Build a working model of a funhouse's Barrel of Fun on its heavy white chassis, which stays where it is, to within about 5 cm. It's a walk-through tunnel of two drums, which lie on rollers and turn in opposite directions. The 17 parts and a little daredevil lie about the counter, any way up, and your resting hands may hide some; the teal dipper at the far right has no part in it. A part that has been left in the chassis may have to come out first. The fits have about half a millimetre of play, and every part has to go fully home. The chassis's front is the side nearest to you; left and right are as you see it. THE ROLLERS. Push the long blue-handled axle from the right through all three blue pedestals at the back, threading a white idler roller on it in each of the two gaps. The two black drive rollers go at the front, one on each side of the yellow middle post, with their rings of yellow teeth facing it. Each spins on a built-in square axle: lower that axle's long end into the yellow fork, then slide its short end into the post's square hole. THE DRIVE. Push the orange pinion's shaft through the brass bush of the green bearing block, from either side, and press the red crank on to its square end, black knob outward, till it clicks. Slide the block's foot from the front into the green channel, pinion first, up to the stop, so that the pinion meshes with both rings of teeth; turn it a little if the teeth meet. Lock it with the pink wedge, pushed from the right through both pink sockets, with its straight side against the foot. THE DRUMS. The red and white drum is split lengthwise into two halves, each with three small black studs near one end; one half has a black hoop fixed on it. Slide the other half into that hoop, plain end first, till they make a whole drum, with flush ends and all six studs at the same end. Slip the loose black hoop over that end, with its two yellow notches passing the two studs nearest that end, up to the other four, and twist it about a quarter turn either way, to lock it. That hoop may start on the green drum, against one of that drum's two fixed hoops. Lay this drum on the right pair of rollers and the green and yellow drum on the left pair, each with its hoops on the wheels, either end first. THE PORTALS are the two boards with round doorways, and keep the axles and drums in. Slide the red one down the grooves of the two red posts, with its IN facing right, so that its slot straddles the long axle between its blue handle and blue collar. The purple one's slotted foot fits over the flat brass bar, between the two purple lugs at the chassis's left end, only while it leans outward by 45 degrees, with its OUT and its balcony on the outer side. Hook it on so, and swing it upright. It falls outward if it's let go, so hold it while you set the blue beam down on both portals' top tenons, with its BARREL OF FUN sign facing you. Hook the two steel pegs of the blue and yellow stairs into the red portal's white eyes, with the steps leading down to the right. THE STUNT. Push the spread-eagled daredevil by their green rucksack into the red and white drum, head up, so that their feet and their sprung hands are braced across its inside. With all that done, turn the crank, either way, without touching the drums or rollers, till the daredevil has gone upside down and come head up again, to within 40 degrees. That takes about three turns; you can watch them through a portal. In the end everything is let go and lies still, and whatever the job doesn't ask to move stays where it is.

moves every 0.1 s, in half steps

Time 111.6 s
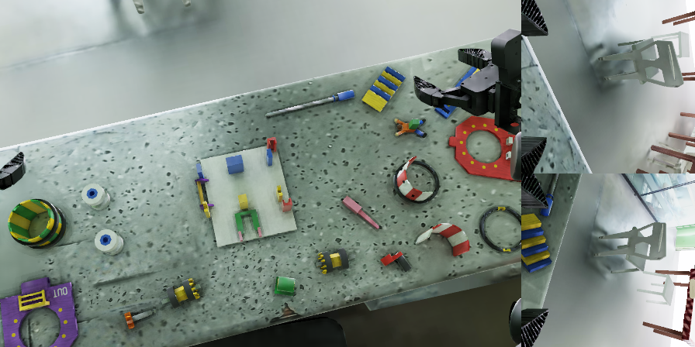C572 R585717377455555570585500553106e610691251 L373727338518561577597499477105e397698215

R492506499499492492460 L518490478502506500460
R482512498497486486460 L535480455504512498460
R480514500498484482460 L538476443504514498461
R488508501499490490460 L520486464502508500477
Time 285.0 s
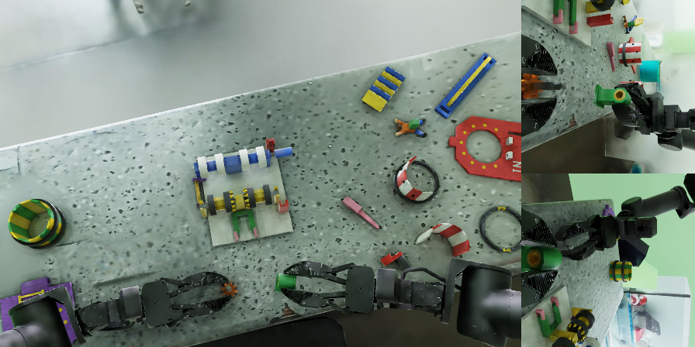C572 R511734271404525514514500599026e630662242 L485749269594525522523499403026e381672223

hold
hold
R498496500490508497490 L470492495
R494494501482516494490 L443484490
R490490497484514496490 L434484494
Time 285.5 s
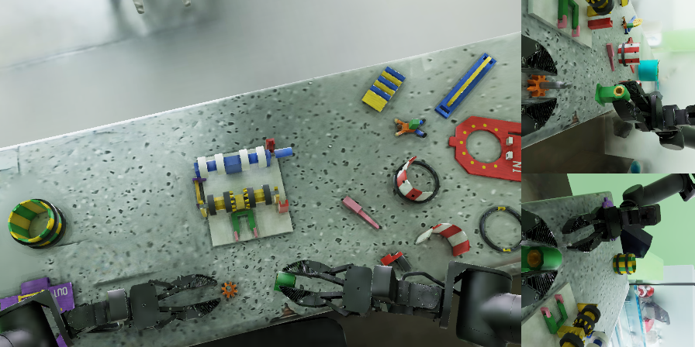C572 R510733272406529519522507597026e630660241 L478746267594525522522499403026e379669219

R490490495484514496490 L439478508497498510500
R492492495482516496490 L438470520496496516500
R493490493482516498490 L443460527496494516500
R492492495482516496490 L447460527496494516500
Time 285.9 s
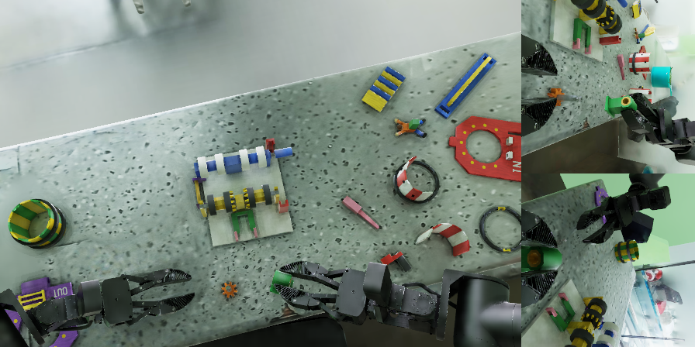C572 R508732272410534526534518593026e631658240 L466741270591536523525498403026e375660210

R490492495480516496490 L447456533496494516500
R490490495482516496490 L444456537496494516500
R494492497490508499490 L467470525501498510500
R494494497490508499490 L468470523501498510500
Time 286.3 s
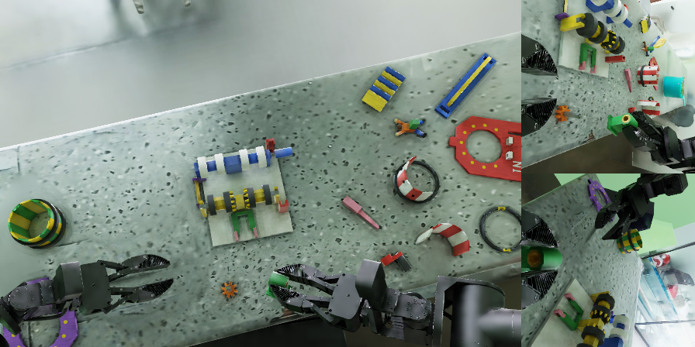C572 R507731271413540530543527586026e631657239 L457735275586545524528498404026e373653201

R494496501486514497490 L453466524497496514500
R490490497484516496490 L442456537496494516500
R492492497490508499490 L465470525499496510500
R490492499490508499490 L465470525501496510500
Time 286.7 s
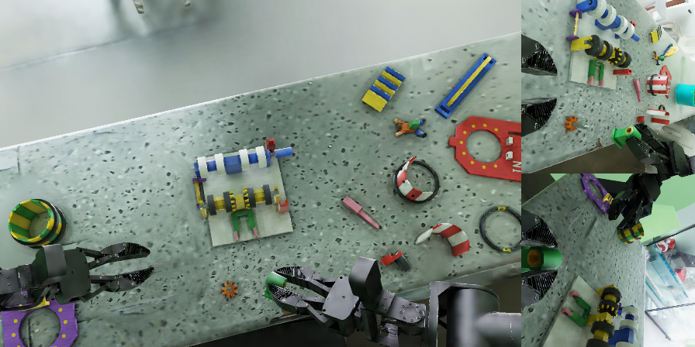C572 R506730271418545534551534579026e631657239 L449729280581554524531497405026e373650196

R492496501486514497490 L453466524496496516500
R486492499484516496490 L444456535496494518500
R490494499490508499490 L467468525499496508500
R488492499490508499490 L466470523501496510500
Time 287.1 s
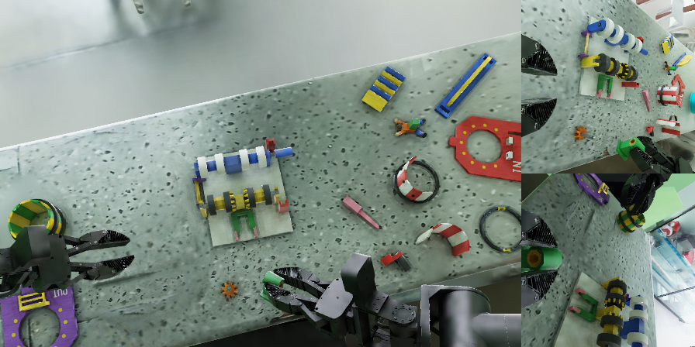C572 R505730272422551537560540570026e631658240 L440723284575562525534497406026e373648193

R490498501486514497490 L451468525496496516500
R484494496484514498490 L442456535496496518500
R490494497490508499490 L466470523499496510500
R490494499492508499490 L465470525501496510500
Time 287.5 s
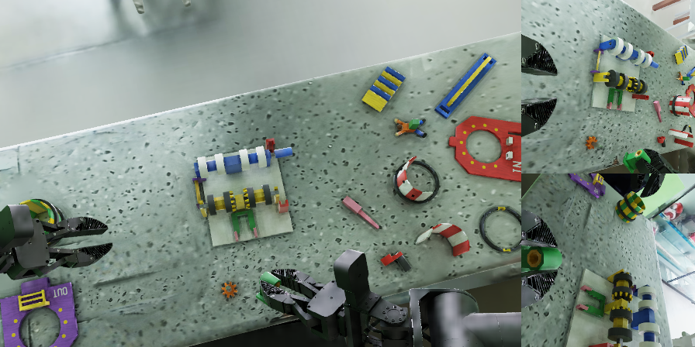C572 R503730271427556539566544560026e630661242 L431717289567570525536498407026e373647193

R490498501486514497490 L451468525497496514500
R486496499482516498490 L442456535496494516500
R488494499492508501490 L466472523499496510500
R488494501492508499490 L466472523499498512500
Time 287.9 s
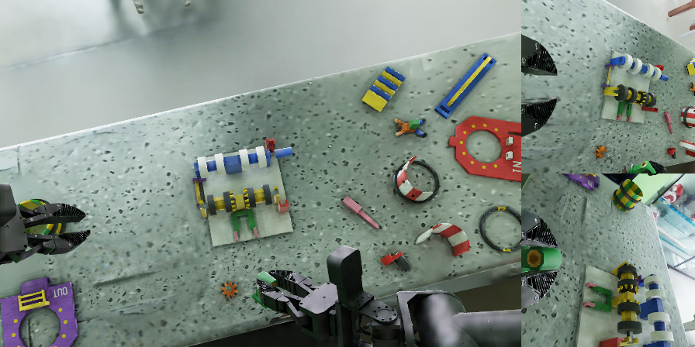C572 R502730271432562540573548549026e628665244 L423712293560576524539498408026e372646195

R490498501484514496490 L451468525494496516500
R484492500484516498490 L442456537498494518500
R490494501492510499490 L466472523499496510500
R486496499486512499490 L489486511
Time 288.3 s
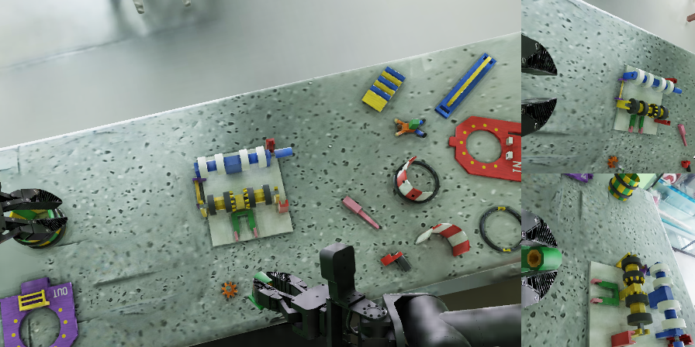C572 R501730271438568539579550536026e624671248 L415706298552582523541500409026e372644199

R486500501478522496490 L498498502
R476490500476524498490
R478494498474524497490
R478494500476524498490
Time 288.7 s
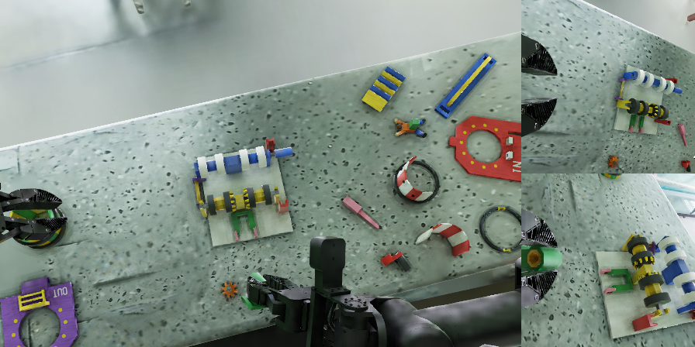C572 R498731271448578536585551512026e616681253 L415706298552582523541500409026e372644199

R480494500476524496490e446560515
R480496500474524495490e442560514
R478498500474526497490
R480498500474526495490
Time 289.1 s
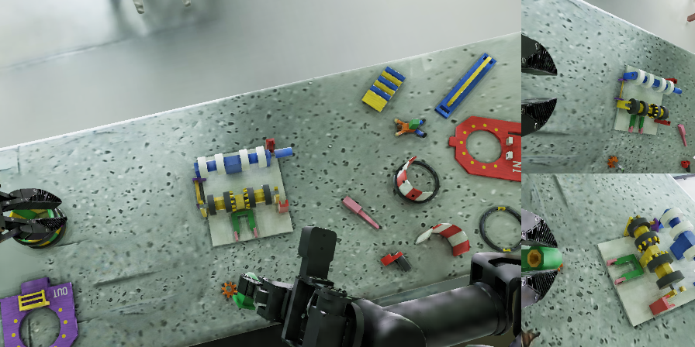C572 R495730271459586529587547486026e604691258 L415706298552582523541500409026e372644199

R480498498474524495490
R478498500474524495490
R480500500476524496490
R487500507481522492490
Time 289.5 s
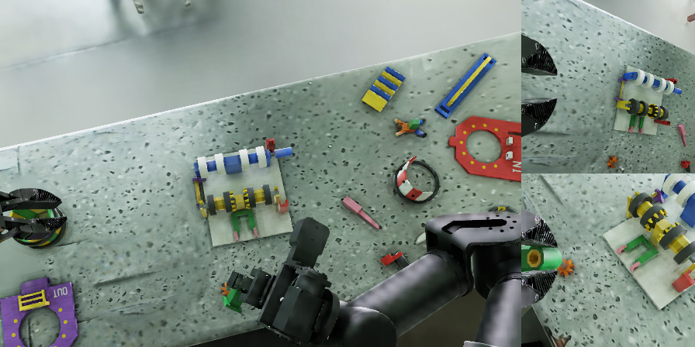C572 R491731269466592518583538461026e590686274 L415706298552582523541500409026e372644199

R487502505479522492490e426442575
R483502504477524492490e439464548
R483502506478524494490
R482506504476524496490
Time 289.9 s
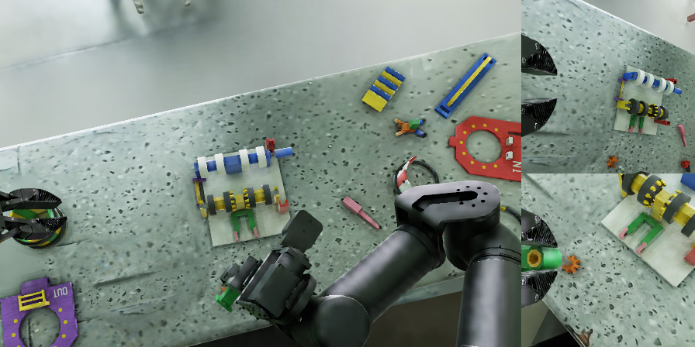C572 R489732269474596505577524441026e578680284 L415706298552582523541500409026e372644199

R484510502474526495490
R488504503486516497490e477492510
R490504503488514497490e481492510
R490506503484518496490
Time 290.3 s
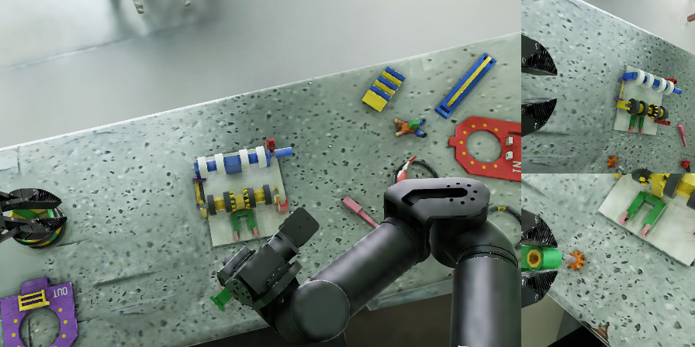C572 R487734269477597496569513429026e573680285 L415706298552582523541500409026e372644199

R487504505484516496490
R490508499482516496490
R488508499480520496490e484504500
R490508497482516496490e485496505
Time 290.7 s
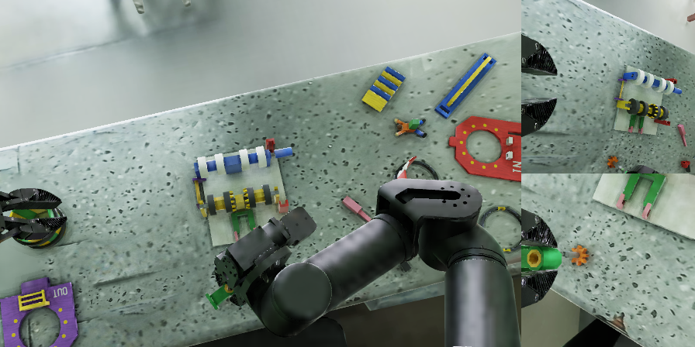C572 R485736268480597485560500420026e570682284 L415706298552582523541500409026e372644199

R491498507496508500490
R495498508
hold
hold
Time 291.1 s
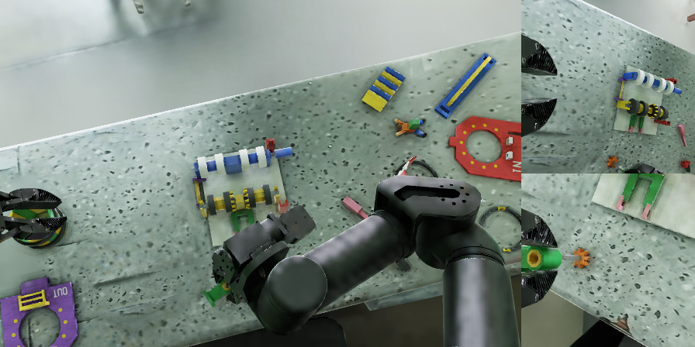C572 R485735269479597485558500419026e569682285 L415706298552582523541500409026e372644199

hold
R500506502
R500510504
R500514502
R502516500
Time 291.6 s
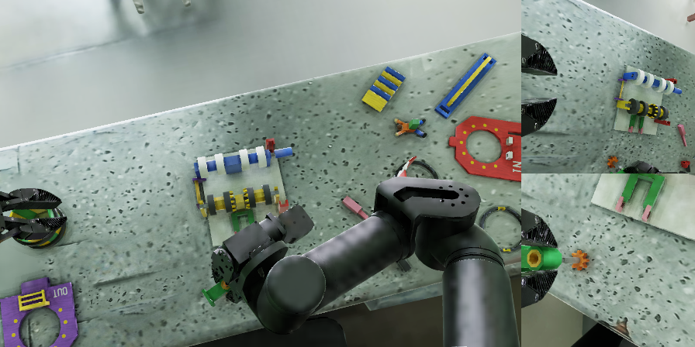C572 R484737269479597485558500419026e569682285 L415706298552582523541500409026e372644199

R502514500e508498501
R502514500e508496501
R502512504
R504512500
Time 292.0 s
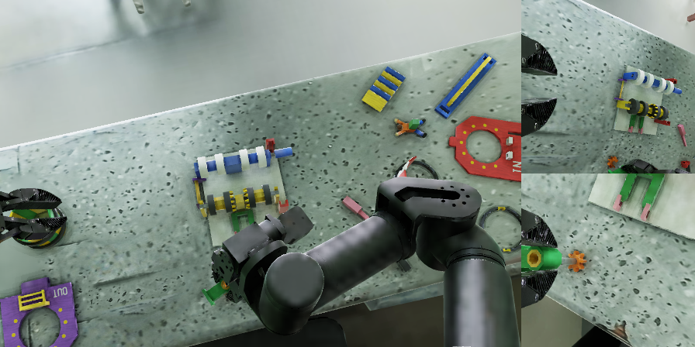C572 R484739270479597485558501419026e570683284 L415706298552582523541500409026e372644199

R504514498
R502516500
R502516500
R504516498
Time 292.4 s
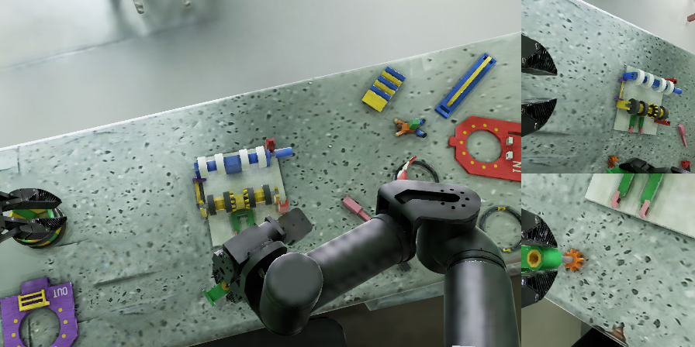C572 R484742269479597485558500419026e570684283 L415706298552582523541500409026e372644199

R504516498
R504514500
R502514500
R502516500
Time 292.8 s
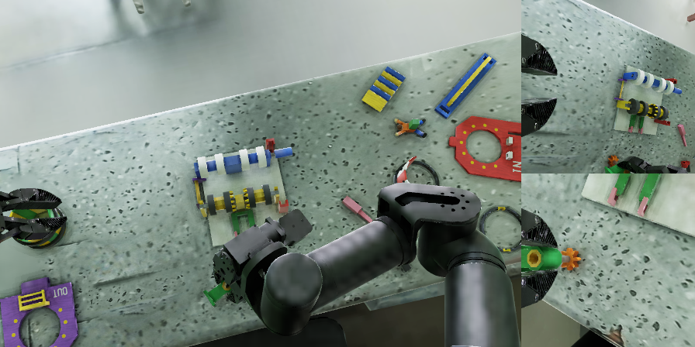C572 R484744270479597485558500419026e571685282 L415706298552582523541500409026e372644199

R502514498
R502514498
R502516500
R504516498
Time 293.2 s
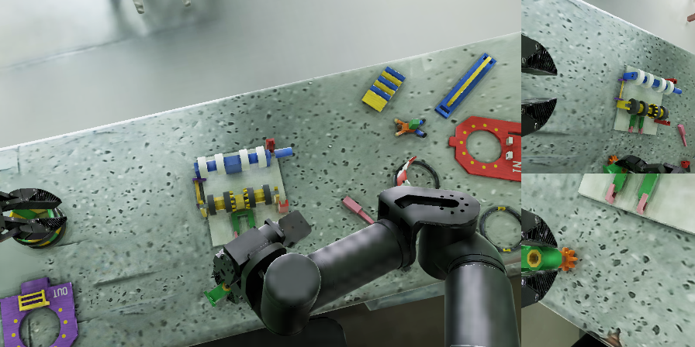C572 R484747270479597485558500419026e571686281 L415706298552582523541500409026e372644199

R504516498
R502516498
R502514500
R504514500
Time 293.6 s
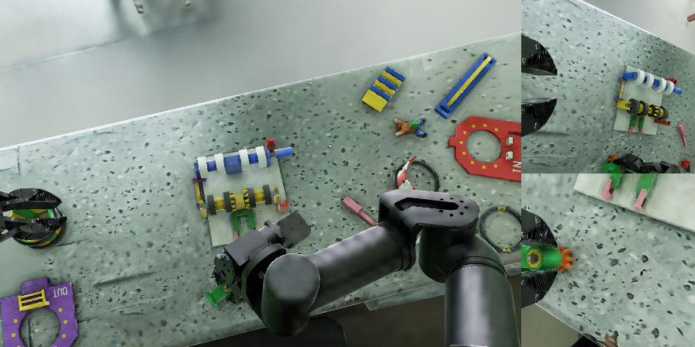C572 R484749270479597485558500419026e572688281 L415706298552582523541500409026e372644199

R504516500
R502514498
R502510498
R502504498
